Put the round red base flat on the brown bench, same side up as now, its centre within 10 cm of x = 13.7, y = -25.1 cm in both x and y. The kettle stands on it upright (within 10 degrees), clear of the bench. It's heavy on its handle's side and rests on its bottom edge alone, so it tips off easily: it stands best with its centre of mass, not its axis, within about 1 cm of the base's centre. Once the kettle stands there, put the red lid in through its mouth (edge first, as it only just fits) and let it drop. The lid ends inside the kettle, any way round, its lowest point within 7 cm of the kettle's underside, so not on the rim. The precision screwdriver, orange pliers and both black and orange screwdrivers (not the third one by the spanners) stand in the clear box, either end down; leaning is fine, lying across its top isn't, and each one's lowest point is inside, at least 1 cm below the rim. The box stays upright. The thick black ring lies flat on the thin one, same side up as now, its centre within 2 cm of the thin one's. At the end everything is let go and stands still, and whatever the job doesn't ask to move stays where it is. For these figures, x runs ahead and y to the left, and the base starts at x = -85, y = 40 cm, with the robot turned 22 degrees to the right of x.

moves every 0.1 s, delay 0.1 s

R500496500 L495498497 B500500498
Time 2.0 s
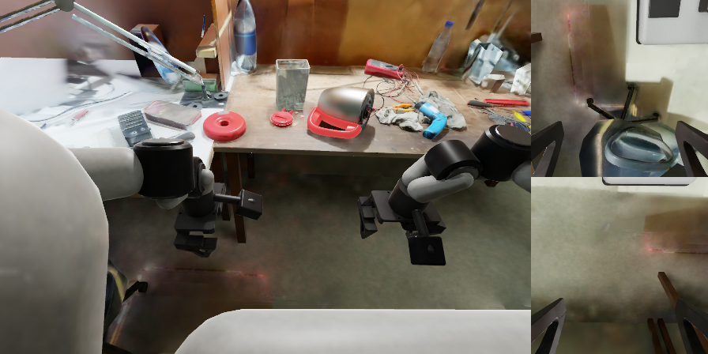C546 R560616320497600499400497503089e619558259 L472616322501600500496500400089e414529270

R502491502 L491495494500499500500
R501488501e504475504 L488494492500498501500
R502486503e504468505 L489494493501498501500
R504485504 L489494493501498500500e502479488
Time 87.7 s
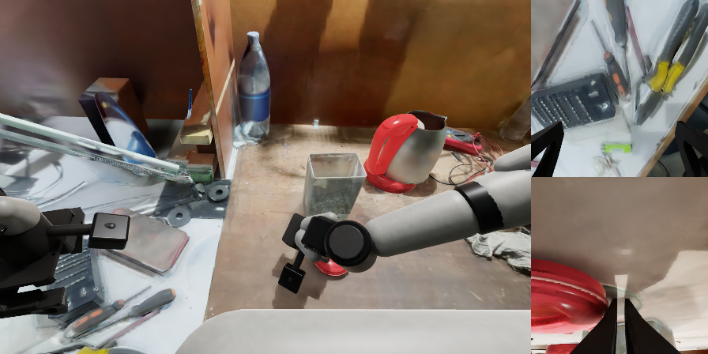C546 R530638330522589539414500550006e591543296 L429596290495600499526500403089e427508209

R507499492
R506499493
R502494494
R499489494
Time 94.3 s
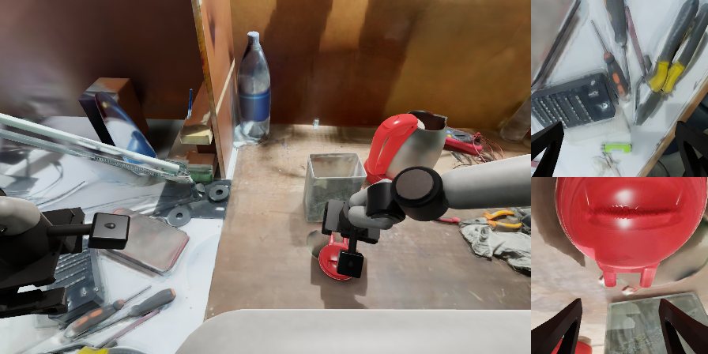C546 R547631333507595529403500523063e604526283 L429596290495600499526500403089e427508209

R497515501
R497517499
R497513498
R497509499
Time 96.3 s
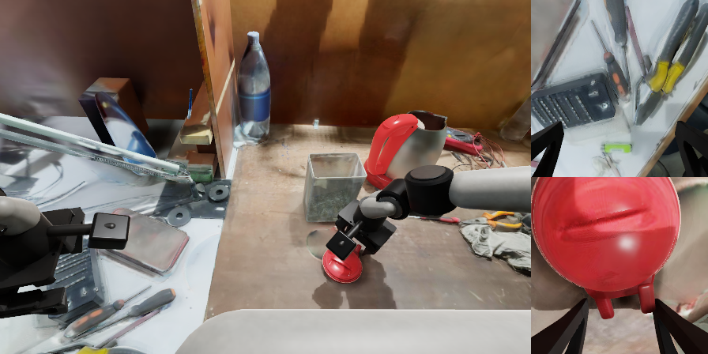C546 R554637328497600499434498575053e610533279 L429596290495600499526500403089e427508209

R503503492493508508500
R503503493493508508500
R504504493493508508500
R504504492493508509500
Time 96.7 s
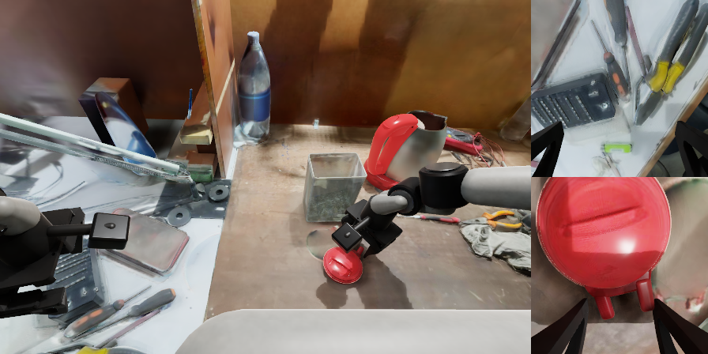C546 R554637326485599492443498582053e612533277 L429596290495600499526500403089e427508209

R504503492493507508500
R503503492492507510500
R502503493492506514500
R503504493491506516500
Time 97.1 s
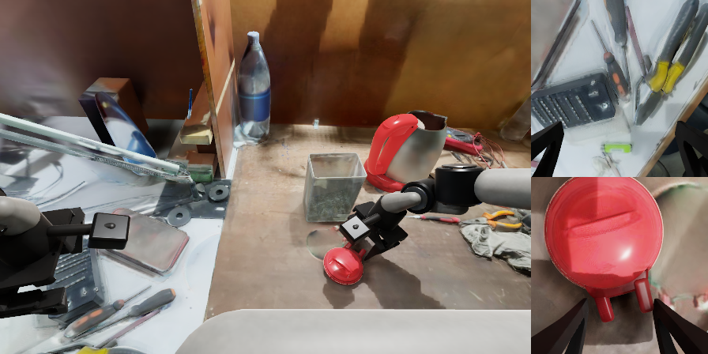C546 R555636325469594485451498587053e613535275 L429596290495600499526500403089e427508209

R504505492490507516500
R502504491490506516500
R502504490490505515500
R502505491493503508460
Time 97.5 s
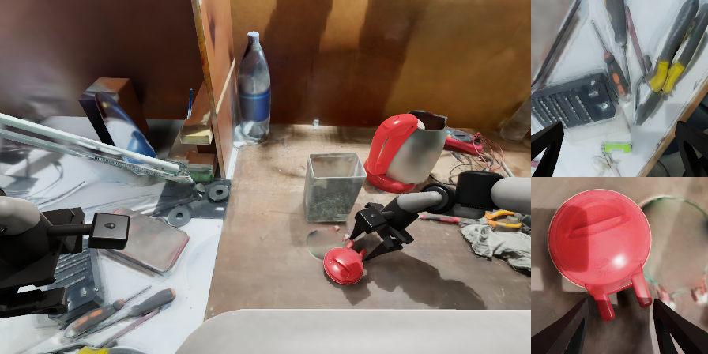C546 R555636324446582479460497592053e615538274 L429596290495600499526500403089e427508209

R501505492497501502460
R500504494498499500460
R501504494498499500460
R499504494498499500460
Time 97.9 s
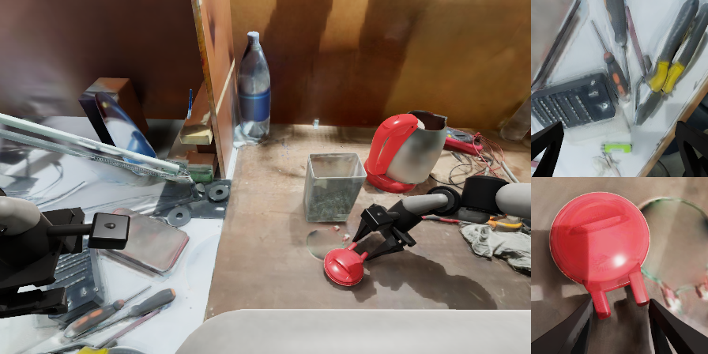C546 R556636324442578478462498593046e615540273 L429596290495600499526500403089e427508209

R499503494
R500503494
R500503494
R500503494
R499504494
R500503495
R500503495
R500503495
R499503495
R500503495
R500503496
R500503496
R500503496
R499503496
R499503496
R499501497
R499501497
R500502498
R501502498
R499502497
R499502497
R499502498
R500502498
R500501497
R500502497
R500496498
R500490498
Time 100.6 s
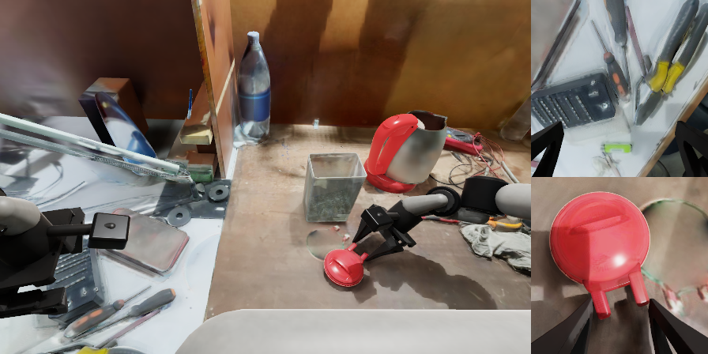C546 R556636323442578477462499592046e615540273 L429596290495600499526500403089e427508209

R500490498
R501488501501500498490
R504486502502500496490
R506483503502500496490
